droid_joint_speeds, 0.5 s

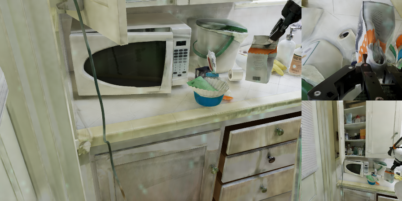R joints -29 -18 -34 -152 27 151 -90, 268 -397 209, 44 -8 -89, -7 99 -12, 16. Camera 178 677 520, 43 -75 -50, -87 -49 0

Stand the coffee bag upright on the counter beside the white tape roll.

[0.17, 0.15, -0.14, 0.01, 0.28, 0.08, -0.27, 1.00]
